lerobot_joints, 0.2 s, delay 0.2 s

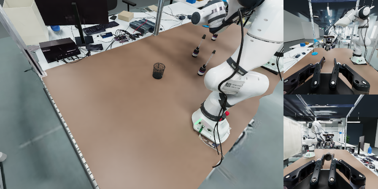R joints 13 2 -8 -139 94 91 -143, 444 -212 358, -2 100 3, 100 2 3, 27. L joints -46 8 3 -121 -112 129 133, 422 -49 367, 2 -98 -18, -100 -2 1, 41. Camera -57 1143 755, 46 -46 -76, -63 -77 8
{"right_j1.pos": 13.4, "right_j2.pos": 2.1, "right_j3.pos": -8.3, "right_j4.pos": -139.4, "right_j5.pos": 94.4, "right_j6.pos": 91.0, "right_j7.pos": -143.3, "right_grip.pos": 31, "left_j1.pos": -45.7, "left_j2.pos": 8.3, "left_j3.pos": 3.2, "left_j4.pos": -121.3, "left_j5.pos": -112.0, "left_j6.pos": 128.8, "left_j7.pos": 132.7, "left_grip.pos": 47}

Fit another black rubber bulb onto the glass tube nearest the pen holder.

{"right_j1.pos": 15.7, "right_j2.pos": 6.5, "right_j3.pos": -5.1, "right_j4.pos": -140.7, "right_j5.pos": 103.4, "right_j6.pos": 87.3, "right_j7.pos": -147.7, "right_grip.pos": 0, "left_j1.pos": -45.9, "left_j2.pos": 9.3, "left_j3.pos": 3.0, "left_j4.pos": -120.2, "left_j5.pos": -112.4, "left_j6.pos": 129.1, "left_j7.pos": 132.8, "left_grip.pos": 46}
